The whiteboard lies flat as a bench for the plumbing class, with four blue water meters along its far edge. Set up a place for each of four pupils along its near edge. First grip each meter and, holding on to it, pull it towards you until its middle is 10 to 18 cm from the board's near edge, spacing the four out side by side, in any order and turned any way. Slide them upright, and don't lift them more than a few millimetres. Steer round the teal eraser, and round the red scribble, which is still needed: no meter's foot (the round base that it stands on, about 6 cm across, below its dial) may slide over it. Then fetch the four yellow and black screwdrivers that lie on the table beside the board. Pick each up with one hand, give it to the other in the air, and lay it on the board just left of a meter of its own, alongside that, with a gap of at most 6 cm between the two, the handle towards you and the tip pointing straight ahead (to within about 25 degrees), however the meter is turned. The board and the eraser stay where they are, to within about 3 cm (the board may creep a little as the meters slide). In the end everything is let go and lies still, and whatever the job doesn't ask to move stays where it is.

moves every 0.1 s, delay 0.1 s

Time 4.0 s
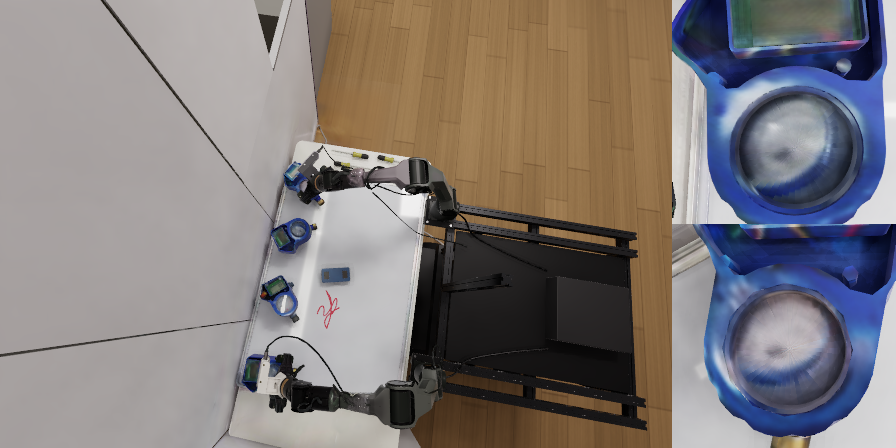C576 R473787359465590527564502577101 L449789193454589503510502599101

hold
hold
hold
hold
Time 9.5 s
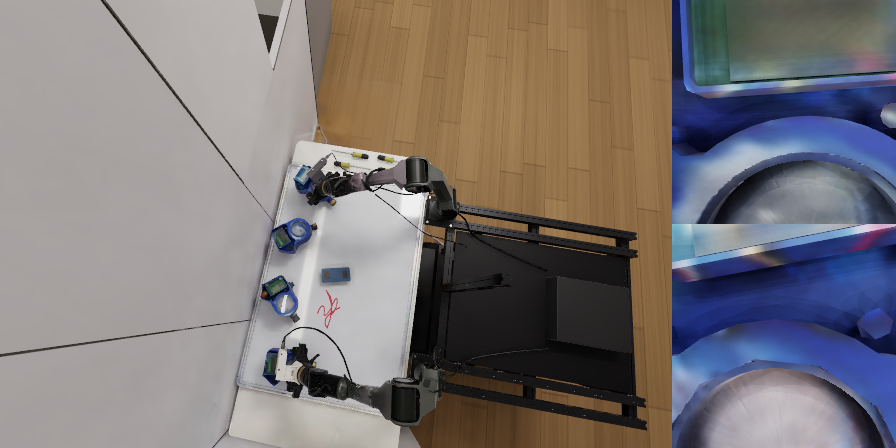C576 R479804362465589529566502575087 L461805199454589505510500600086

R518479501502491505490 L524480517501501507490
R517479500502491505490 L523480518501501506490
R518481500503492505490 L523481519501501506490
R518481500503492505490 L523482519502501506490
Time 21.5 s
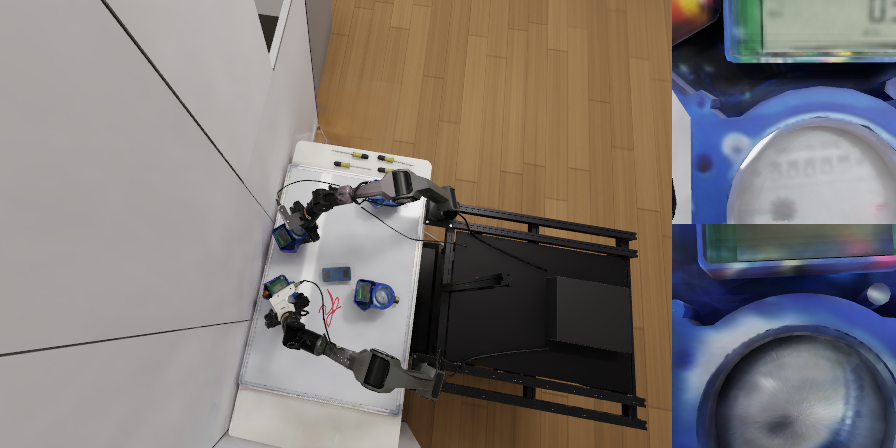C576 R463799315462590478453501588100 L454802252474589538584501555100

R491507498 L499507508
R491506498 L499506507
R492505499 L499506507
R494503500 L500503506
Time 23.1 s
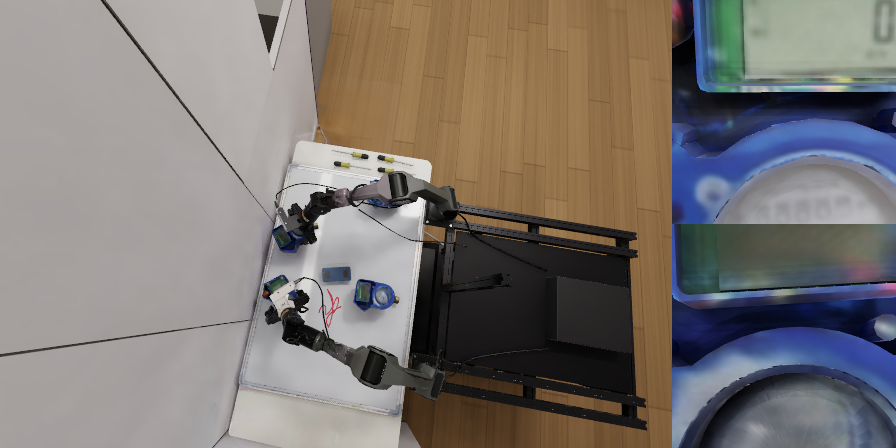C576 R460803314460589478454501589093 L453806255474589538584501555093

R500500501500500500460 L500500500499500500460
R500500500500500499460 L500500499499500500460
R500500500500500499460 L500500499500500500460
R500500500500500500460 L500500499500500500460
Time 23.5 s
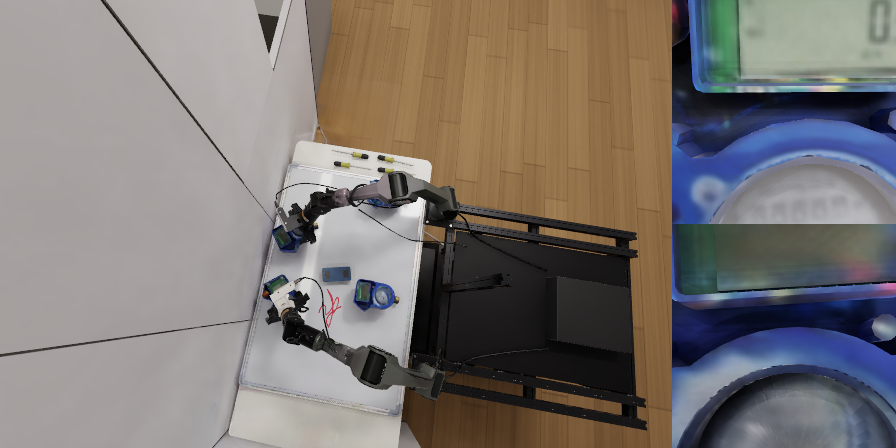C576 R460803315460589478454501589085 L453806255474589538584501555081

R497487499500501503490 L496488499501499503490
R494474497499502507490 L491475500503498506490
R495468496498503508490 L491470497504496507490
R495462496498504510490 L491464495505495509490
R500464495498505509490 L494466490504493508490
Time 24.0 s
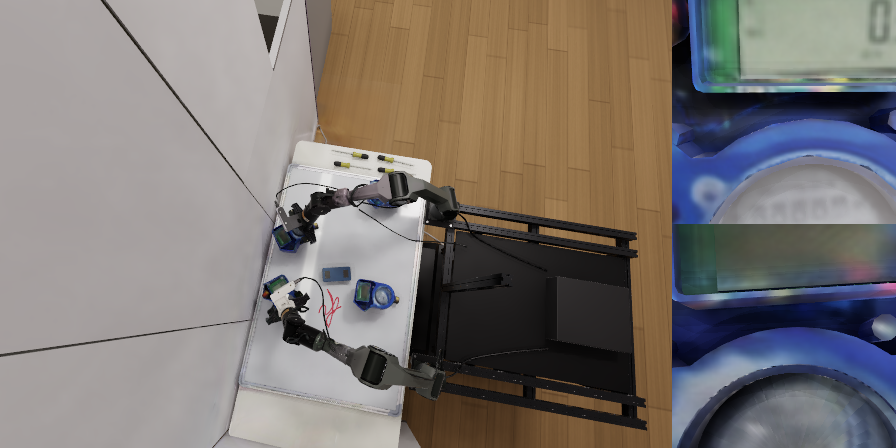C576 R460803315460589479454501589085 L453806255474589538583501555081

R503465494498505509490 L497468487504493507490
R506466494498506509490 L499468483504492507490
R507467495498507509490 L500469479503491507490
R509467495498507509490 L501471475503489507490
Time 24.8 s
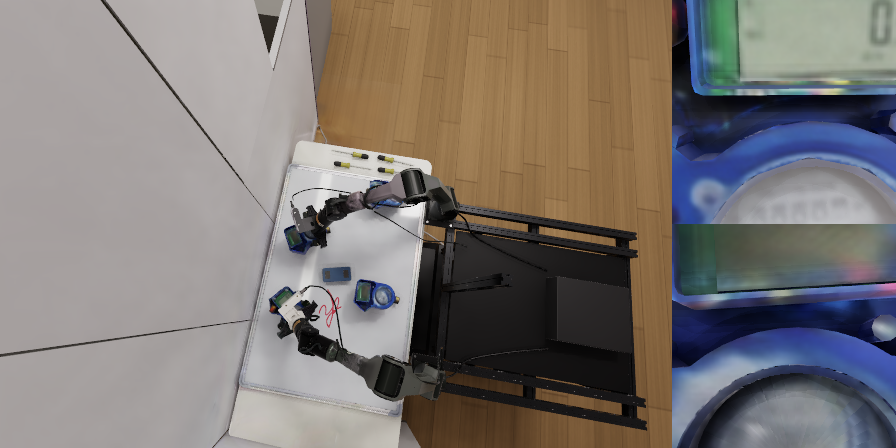C576 R471803313457589484466501594085 L461805245468588534573501568081

R518472493497509509490 L506477464502488507490
R519474493497508508490 L507478465502488507490
R519475493497508508490 L508478465502488507490
R519476492497508508490 L509479466502489507490
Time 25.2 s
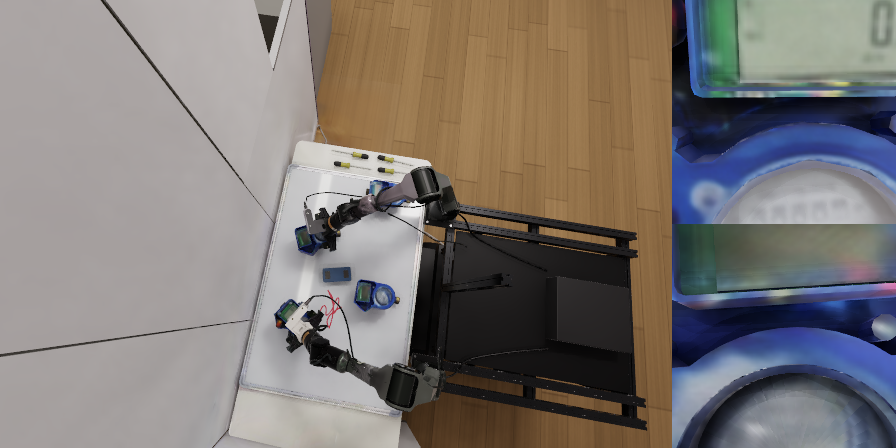C576 R482803311456589488476501597085 L468805234464588529563500578081

R519476492497508508490 L511481467501489507490
R521479491497507507490 L513482469501489507490
R522479491497507507490 L514482471501489507490
R522480491497506507490 L517484472501490506490
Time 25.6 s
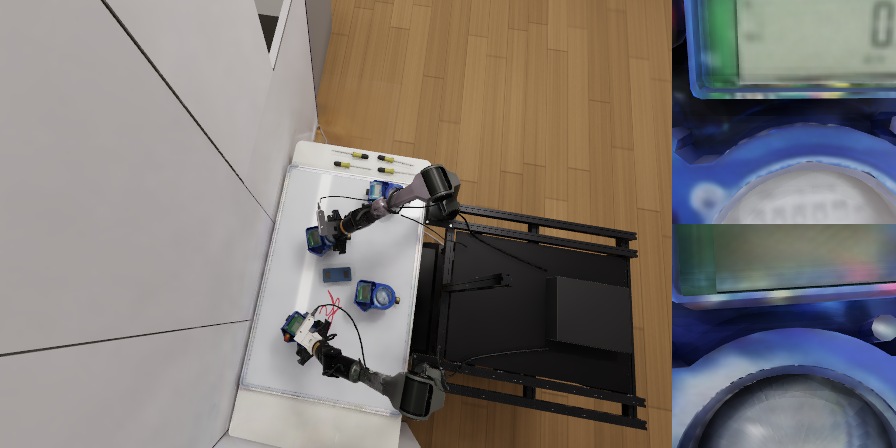C576 R492803310455589492485501599085 L475805224460588525554500584081

R522481491497506506490 L518485474500491506490
R522483491497506506490 L520485477500491506490
R523484491497506505490 L522487480500491505490
R524485492497506505490 L524488482501492505490
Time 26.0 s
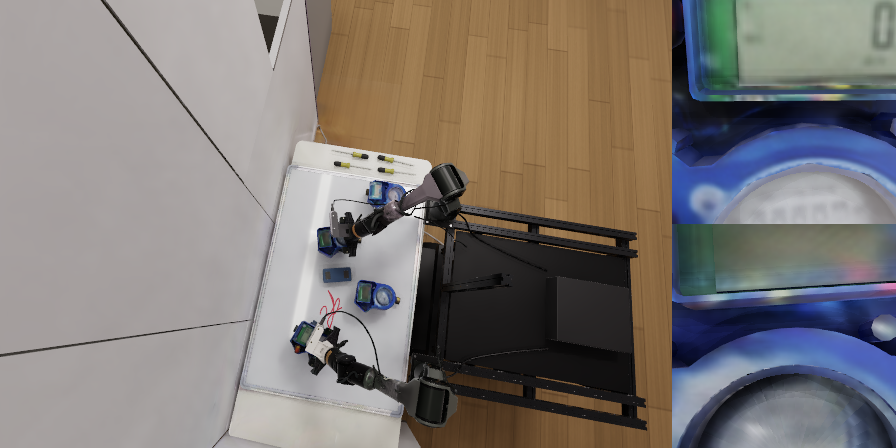C576 R500803309455589495492501600085 L482805218457588522545500589081

R525485492497506505490 L525488485501492505490
R526486493497506505490 L526489487501492505490
R527488494498506504490 L527490489501492504490
R528489495498506503490 L528491491501493504490
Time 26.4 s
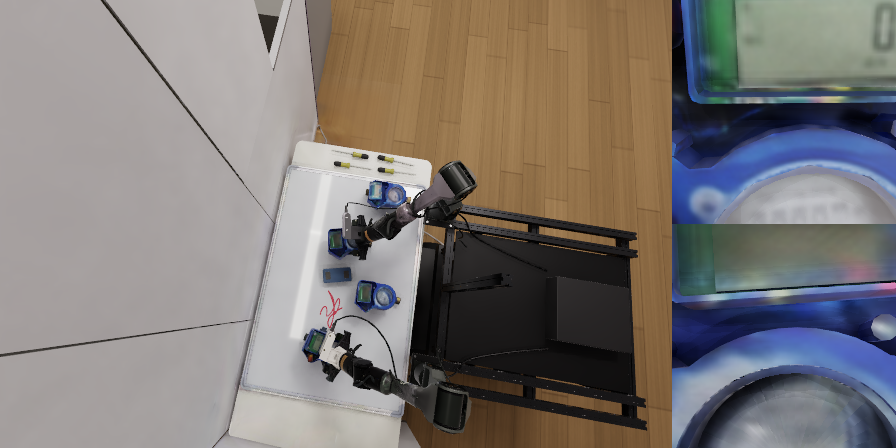C576 R512802306454589497500503600085 L494805212455588517535500594081

R528490496499506503490 L529491494501494505490
R529491496499506503490 L530492496501495504490
R530492497499506502490 L530493497501495503490
R530493497499506502490 L530494498501495503490
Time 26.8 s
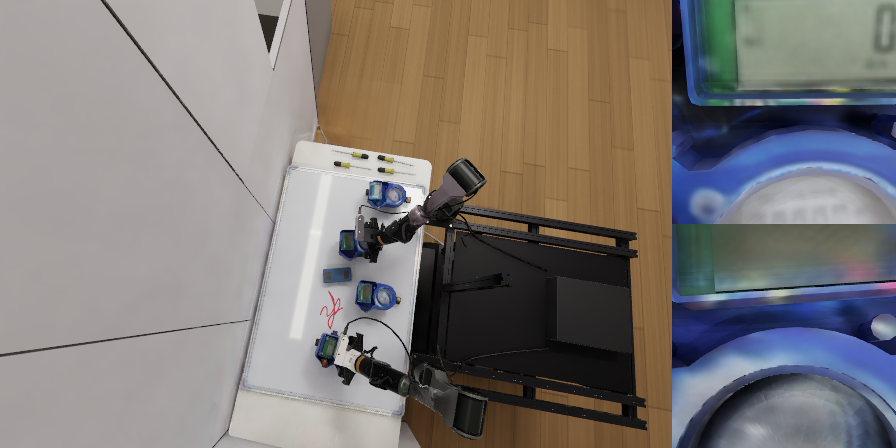C576 R522802305454589500506503600085 L505804210453587514528500596081

R530493498500506502490 L530494498501495502490
R531494498500506502490 L529494498502495502490
R528494500500506502490 L528495498502495502490
R519494502500505502490 L519495499501496502490
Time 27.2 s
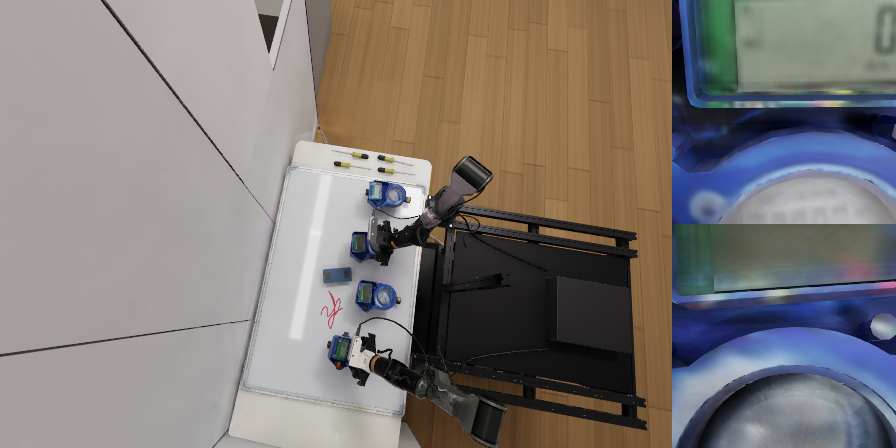C576 R533802302454589501511504599085 L516804209452587512522499598081

R516494502500504502490 L515496499501497502490
R515495502500504502490 L514496499
R513495502500503502490 L512496499500498501490
R511495503500503502490 L510496499
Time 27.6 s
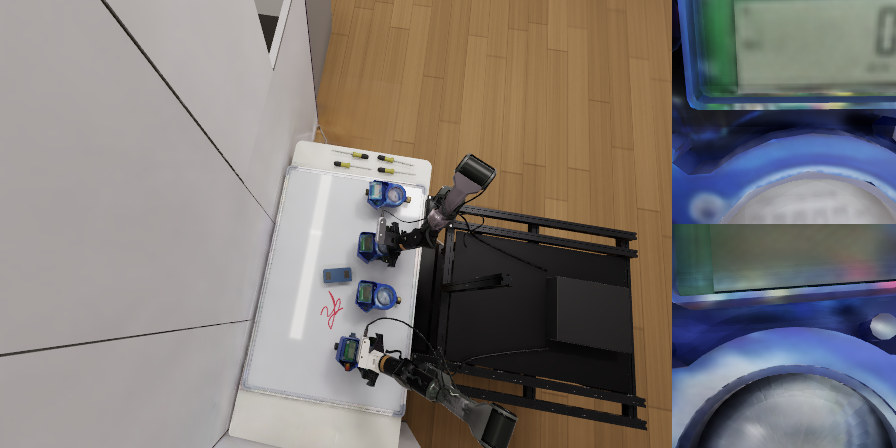C576 R539802302454589503514504599085 L522804209452587510518499598081

R509495503501503501490 L508496499
R507495503501503501490 L506496499
R504495504 L503496499
R502496504 L501497499
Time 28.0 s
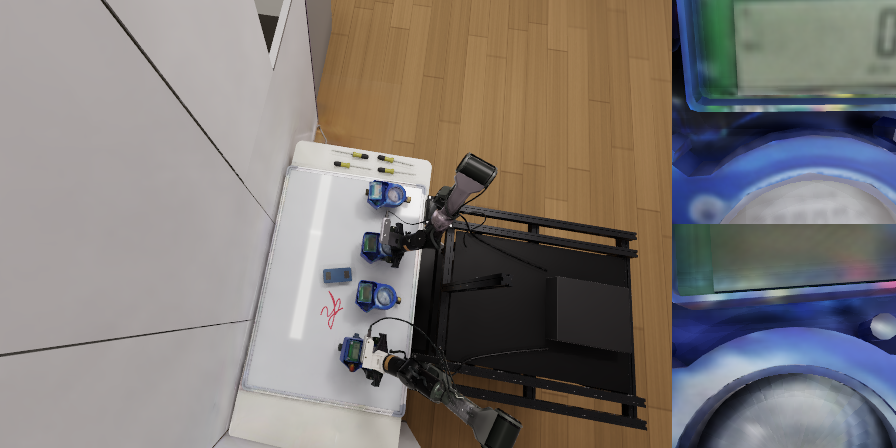C576 R543803302455589504516504599085 L525804208452587509517499599081

R501496505 L501498499500500501490
R500497505 L501498499
R500498507502501500516 L502500497498500499520
R499499509503501499516 L503502495497500497520
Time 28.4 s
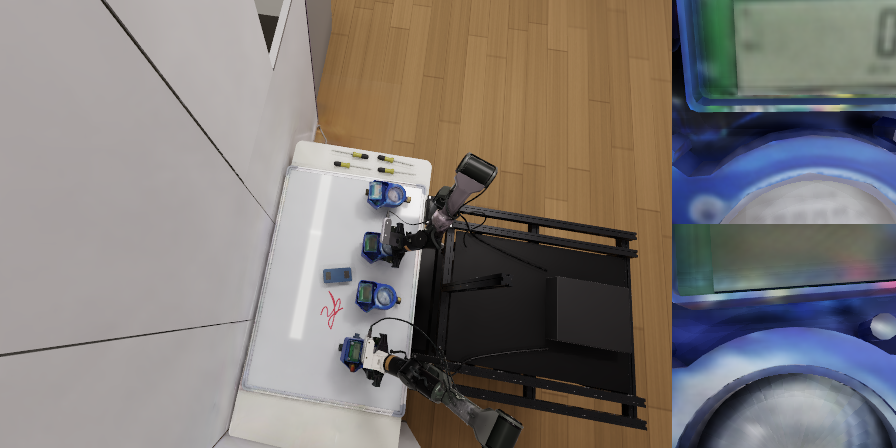C576 R543802302455589504517504598086 L526804208452587509516498599083

R498499510503501499513 L504502493497500497516
R498499509504501499500 L503502494498500498500
R498499508503501500500 L502501496
R498499507503501500500 L501501496
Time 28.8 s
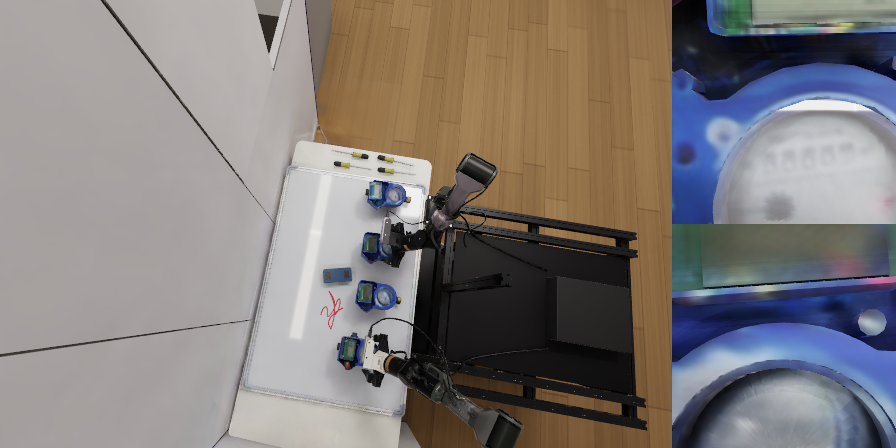C576 R543802302456590504517504598100 L527805208454588509517499599100

R499500508503501500500 L501501497
R498499508503501500500 L501501497
R499500507 L501500497
R499500505 L501501497
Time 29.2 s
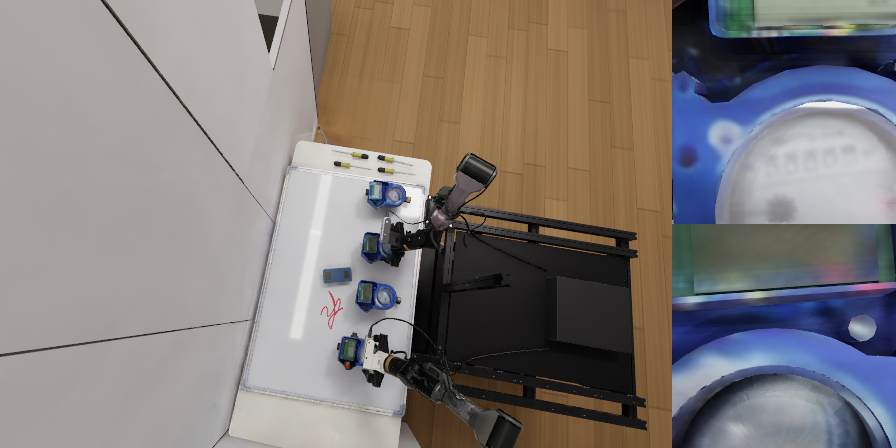C576 R543802303456590506517502598100 L527805208454588508517499599100

R500500502 L501500497
R500500502
R500500502
R500500502
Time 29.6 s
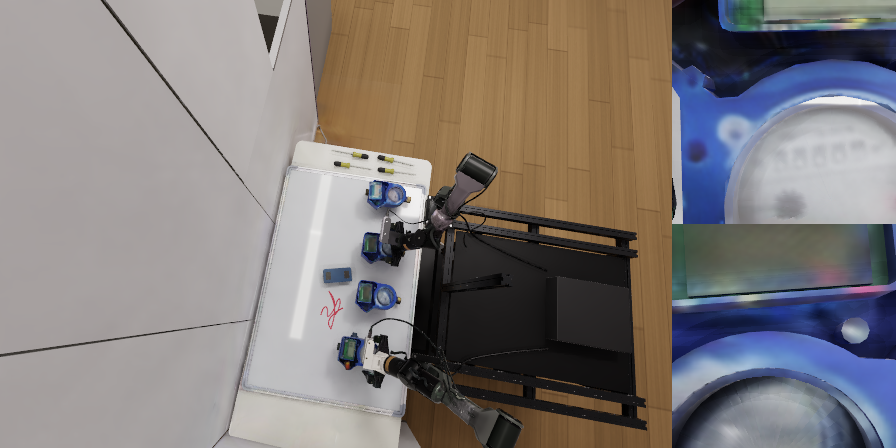C576 R543802303456590506518502598100 L527805207454589507516500599100

R500500502
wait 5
L498501503
L495501505
L493501506
L491500508
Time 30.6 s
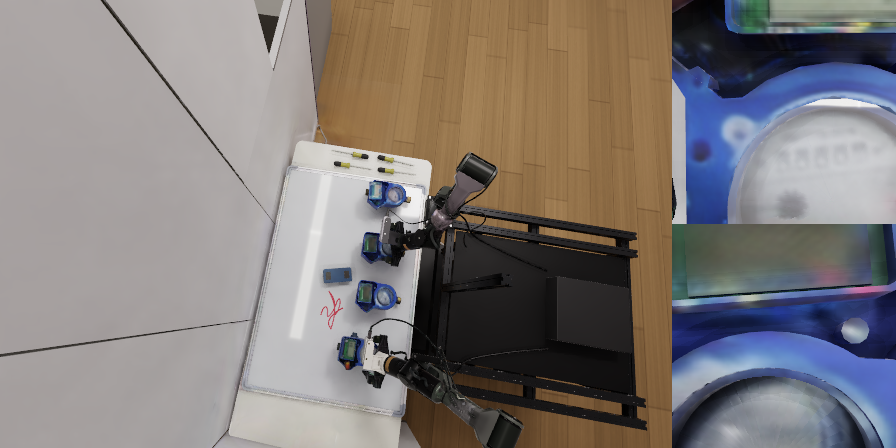C576 R543802303456590506518502598100 L526805207454589507515500599100

L491500510
L492500509
L493500507
L495500506
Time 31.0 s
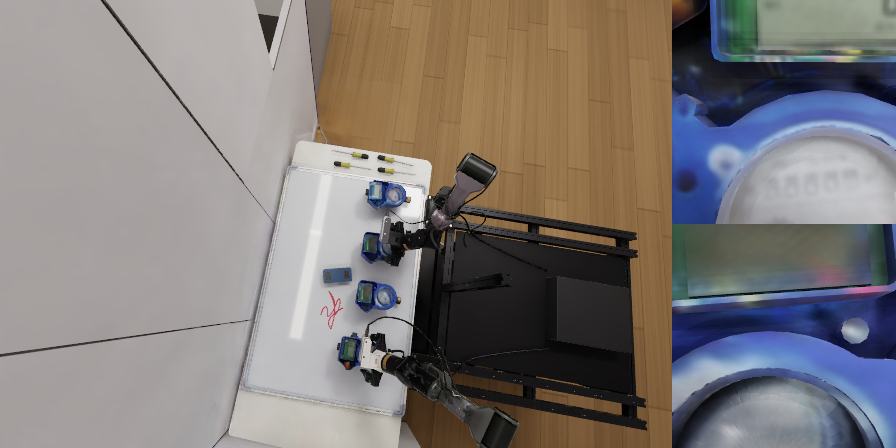C576 R543802303456590506518502598100 L525805208455589506514500599100

L496499505
L497499505
L497499505
L497500504
L497500504
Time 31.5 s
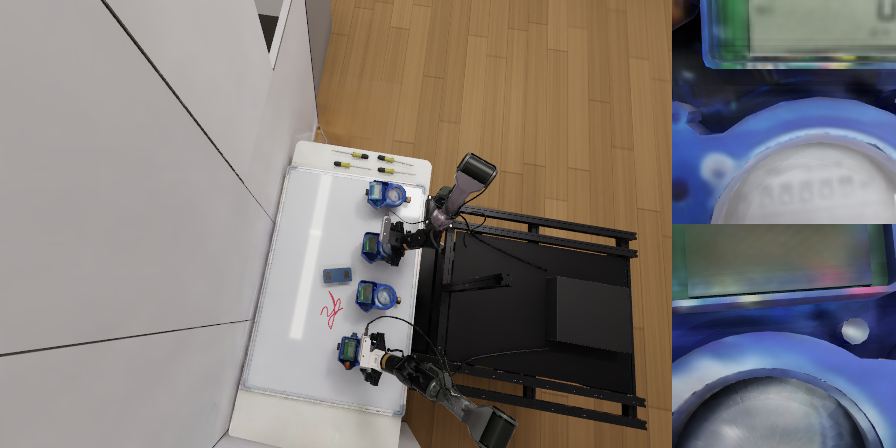C576 R543802303456590506518502598100 L524805208455589507515500599100

L498500503
hold
hold
hold
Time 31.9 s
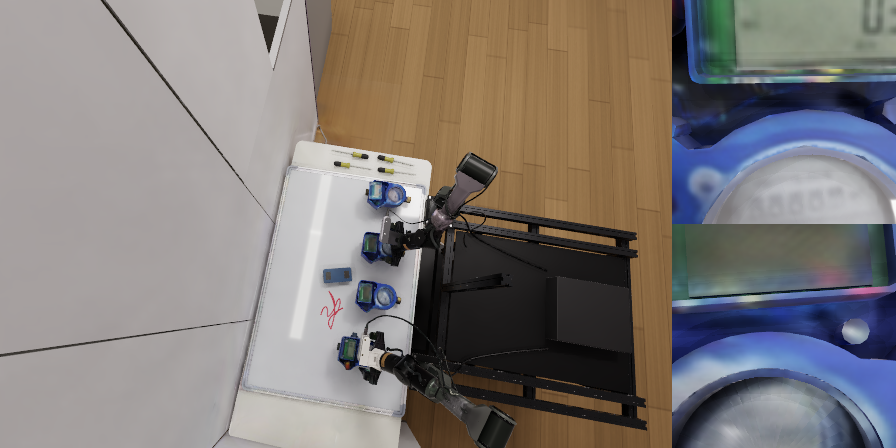C576 R543802303456590506518502598100 L524805209454589507516500599100

hold
L500500500500500500460
L500500500500500500460
L500500500500500500460
L500500501500500499460
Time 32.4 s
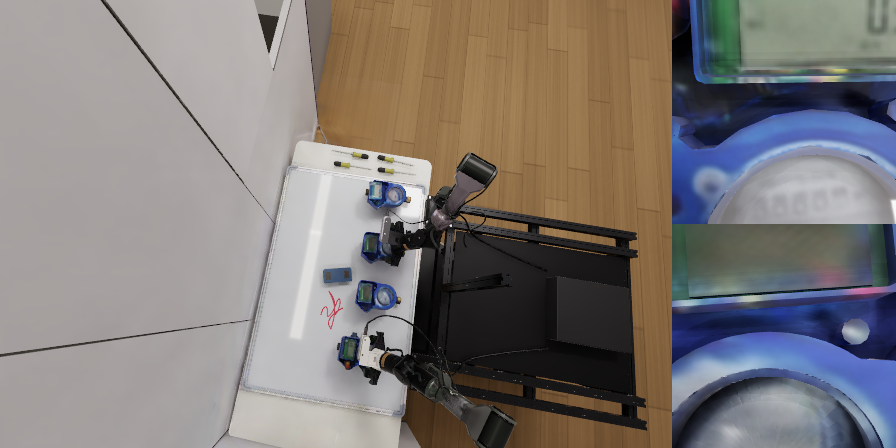C576 R543802303456590506518502598100 L524805209454589507516500599082

L500500501500500499460
L500500500500500500460
L497496503501500502490
L494493505502500503490
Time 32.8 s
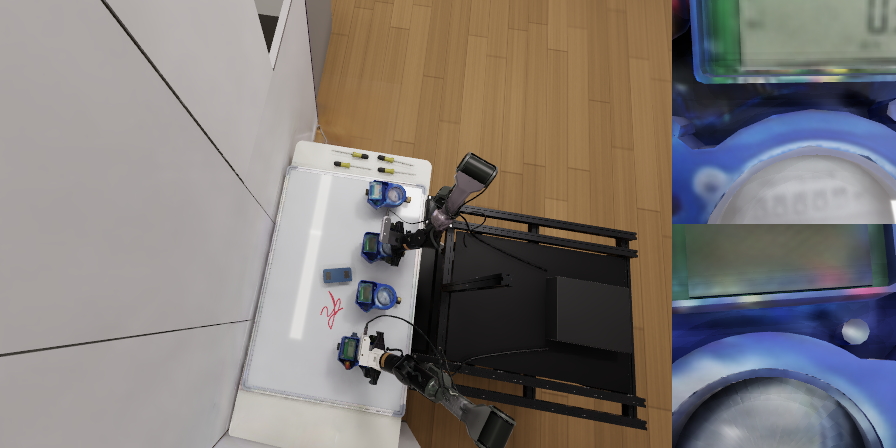C576 R543802303456590506518502598100 L524805209454589507516501599082

L496491506503500504490
L497489506504500505490
L501490505503500504490
L505491504503500504490
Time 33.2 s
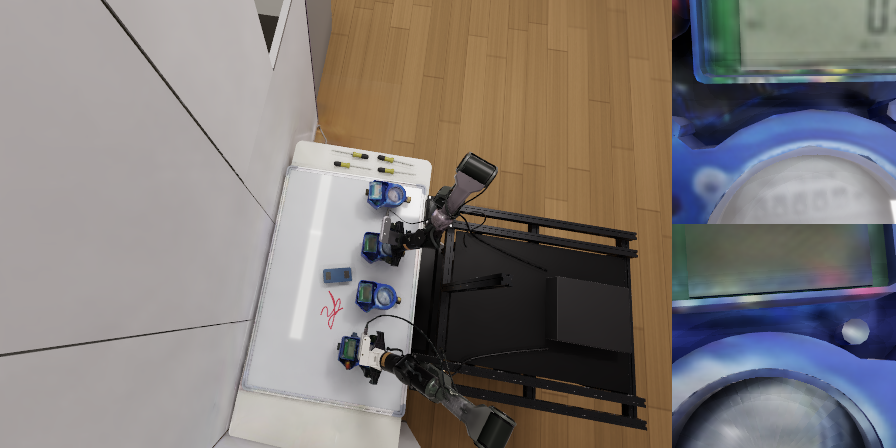C576 R543802303456590506518502598100 L524805209454589507515501599082

L509491502503500504490
L510491501503500504490
L508491500503499504490
L506492499502499503490
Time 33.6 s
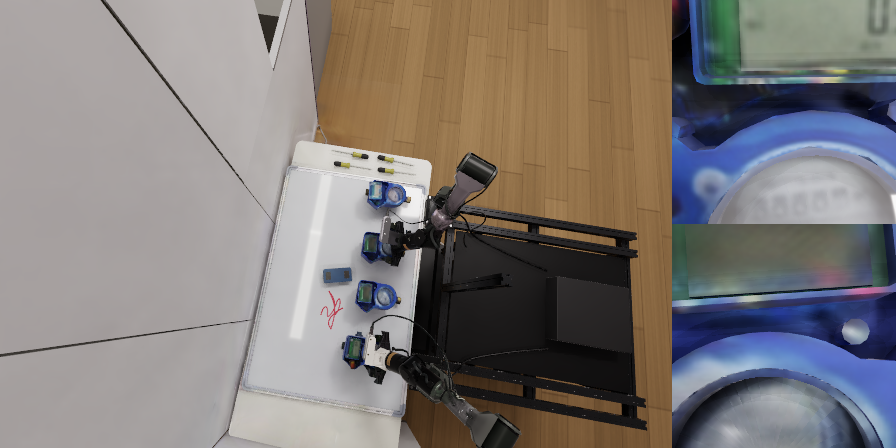C576 R543802303456590506518502598100 L528805210454588508516500599082

L504492499502498503490
L503492499502499503490
L501493499502499503490
L499493499502499503490
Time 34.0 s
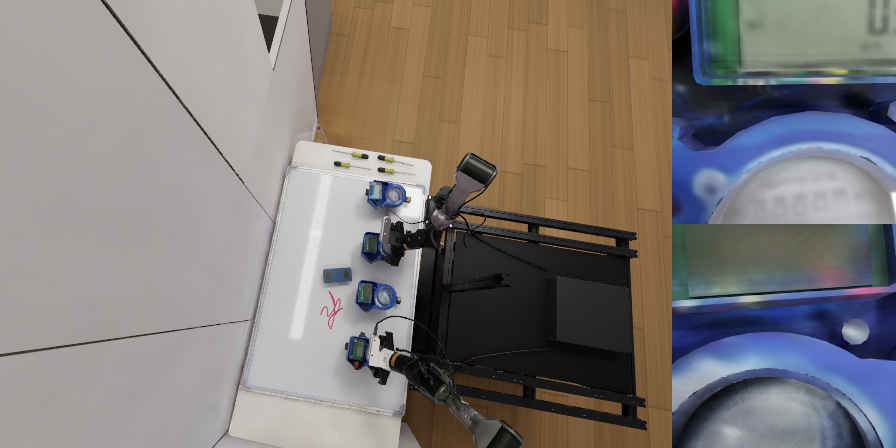C576 R543802303456590506518502598100 L531805209454588508516499599082

L498494499501499502490
L498494499
L499496497500498500520
L500497494498498499520
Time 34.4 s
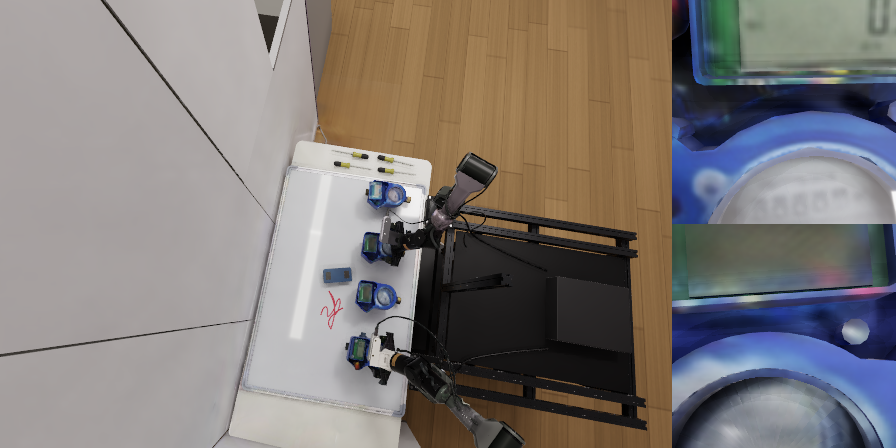C576 R543802303456590506518502598100 L532805209454588508516499599083

L500498494498498499516
L501500493498498499500
L502500494
L502500494
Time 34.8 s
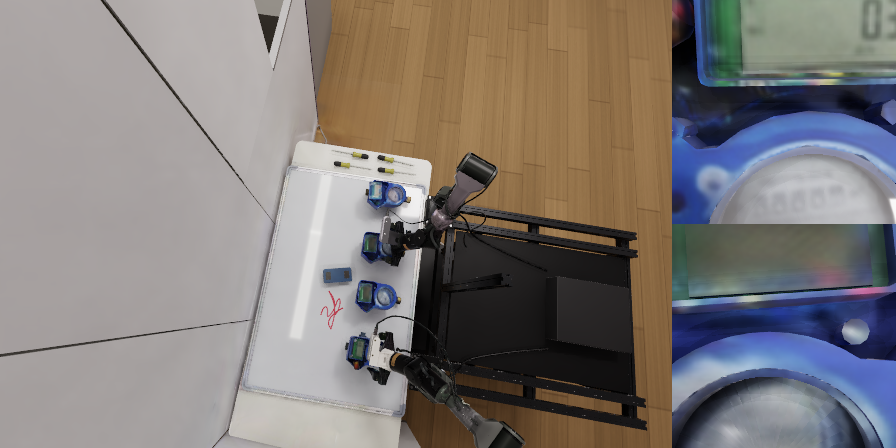C576 R543802303456590506518502598100 L531804209454588508516500599100

L501500494
L501500494
L501500496
L501500497
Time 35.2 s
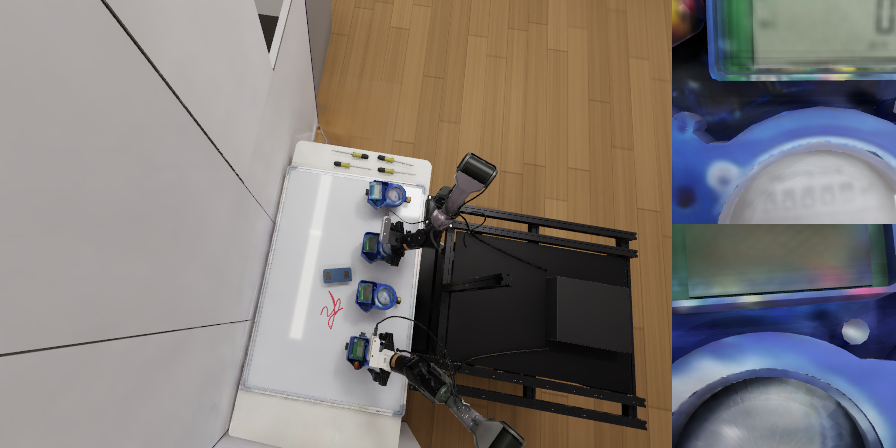C576 R543802303456590506518502598100 L531804208454589507515500599100

hold
hold
hold
hold
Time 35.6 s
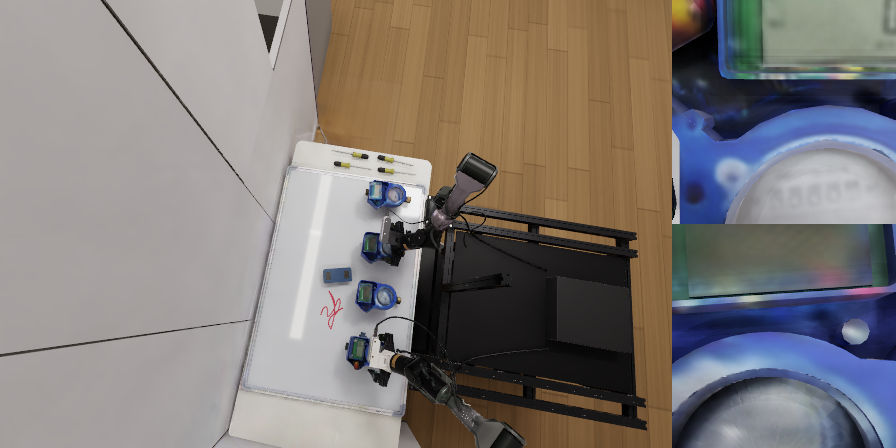C576 R543802303456590506518502598100 L531804208454588506515501599100

R499492497 L500495502
R498485494 L500490505
R498472494 L500482504
R498461492 L500477505
R499454491497499501500 L501473505501501499500
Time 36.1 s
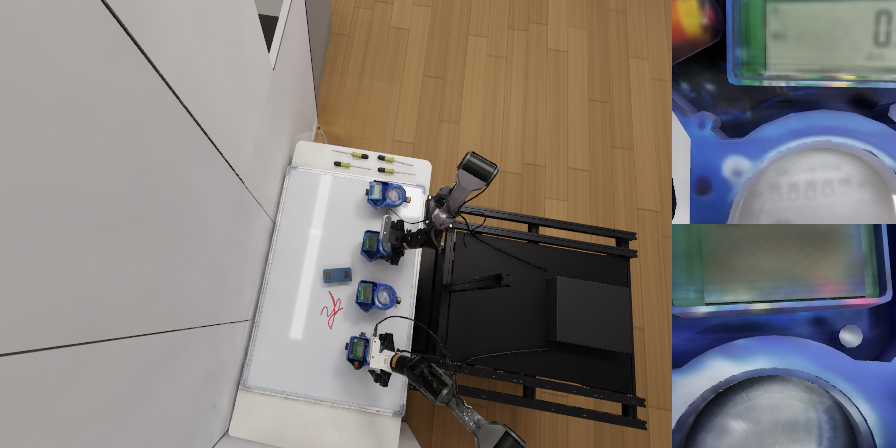C576 R543799305456590510519499598100 L531802208454589505513501599100

R499452491497499501500 L502472505
R495457498497499499500 L504472509503504497500
R490462503497499496500 L506473513505505496500
R484474512497499494500 L508476520507507495500
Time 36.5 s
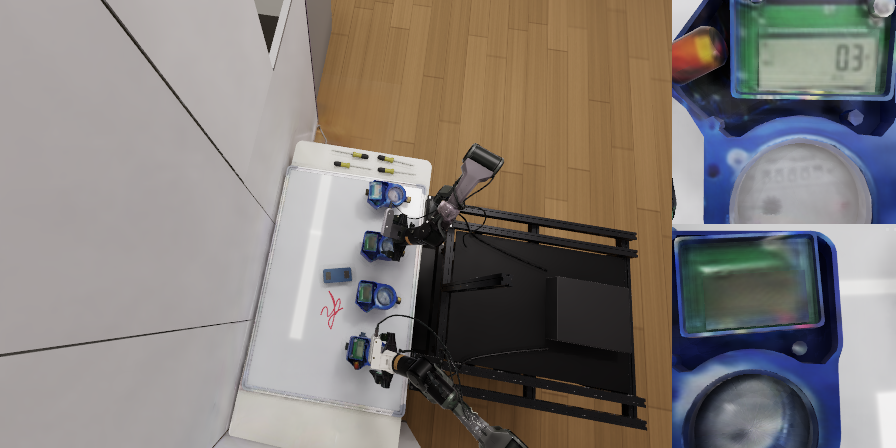C576 R542785308458590513522496597100 L532792210456589508514498599100

R480482519496500494500 L508479524508508495500
R478487521496500494500 L508482525509508495500
R476489521496500495460 L507483527510509495460
R474490522496499495460 L506484529510510495460
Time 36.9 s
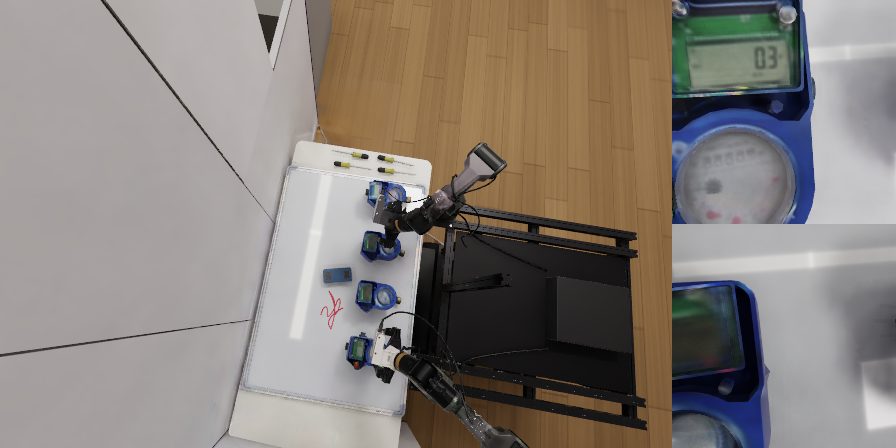C576 R537781319469593517526492596093 L535785218462590520522488597093

R473493522496499495461 L505484529510510495460
R472496523496498495479 L504486531510510495476
R471499524496498495492 L502488532509511494490
R471500524497498496500 L501490532509511495500
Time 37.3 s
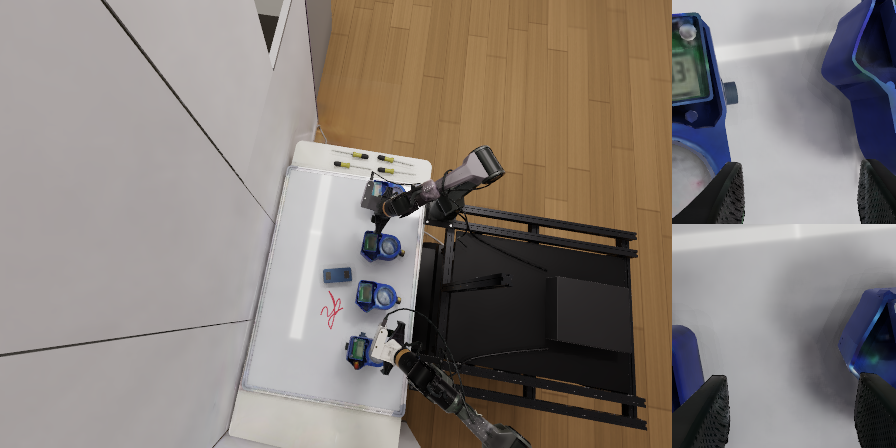C576 R532781331479596517529489595047 L537779227469589535531475592043

R471503524497498497500 L500490532510510495500
R470504526497498497500 L499490533510510495500
R470505526496498498500 L497490534510510496500
R470507527496497498500 L496490534511510496500
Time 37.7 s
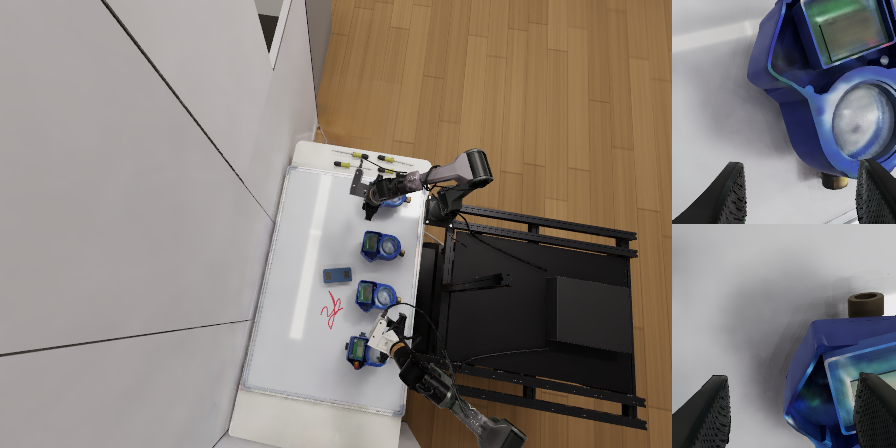C576 R527783342489598517529487595047 L538776235479587545538465585043

R471509528496497499500 L495491534512509496500
R471510528496497500500 L494491534512509496500
R471511528496497501500 L494490534512509497500
R471512530496496502500 L494490535512509497500
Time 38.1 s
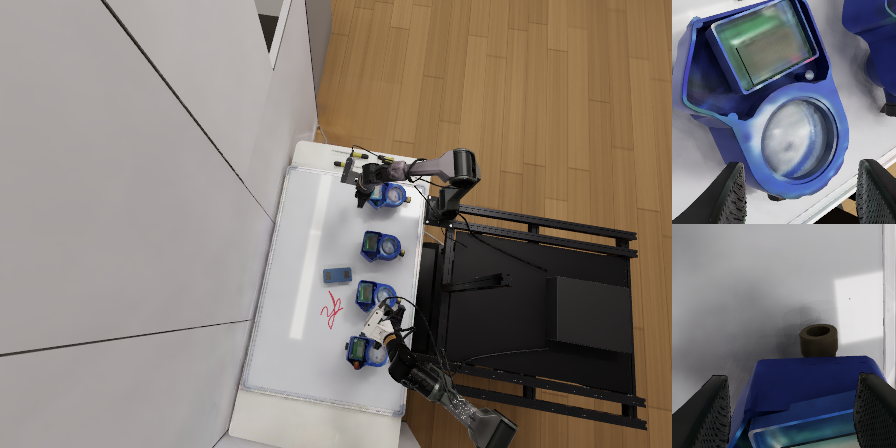C576 R522789355499599514528487595047 L538774247492581558545451575043

R471512530496496502500 L495490533512509496500
R470512531496496503500 L496490533513509496500
R469513532496496504500 L498489533513510495500
R472510526497497505500 L499491527510509496500
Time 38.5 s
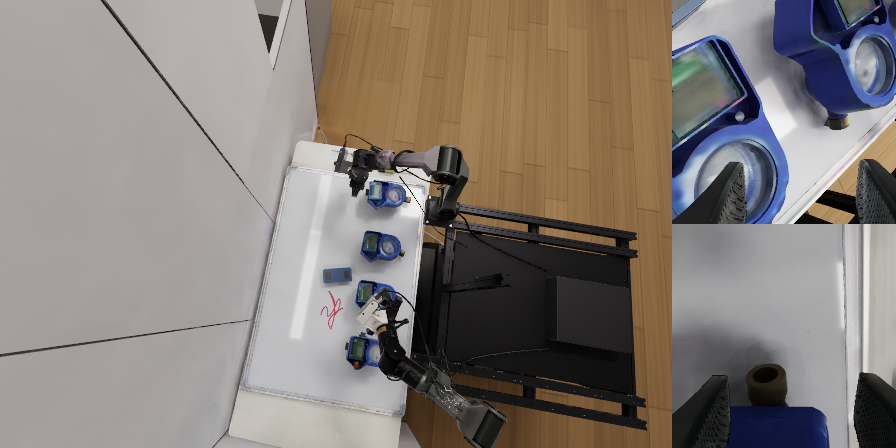C576 R518795367505599510526489596047 L537770258501572569550440562043

R472510527497496506500 L500491527511509496500
R470511529497496506500 L501491529512510496500
R471510526498496507500 L500492526510509496500
R472511528498497507500 L500492527511509496500
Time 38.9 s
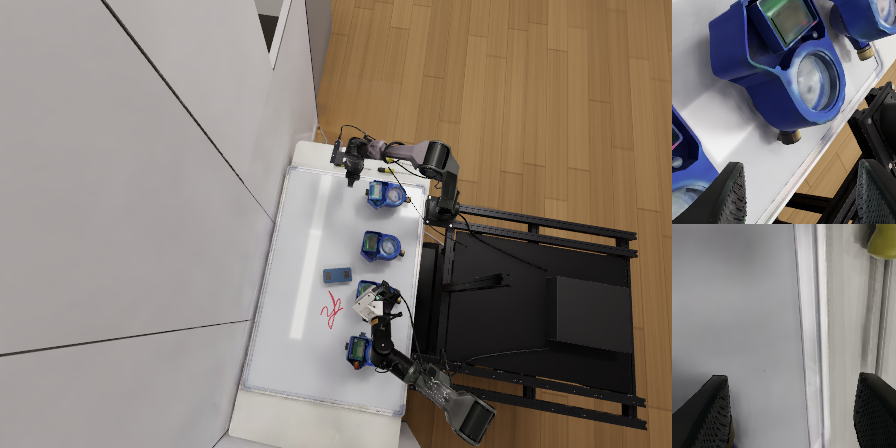C576 R516799376507600506525492597047 L537767266510564576552432551043

R473510528498497507500 L500492526511509496500
R473510528499497507500 L500493525511508496500
R476505518500497507500 L501495518508506497500
R478503515500497507500 L502496515507505498500
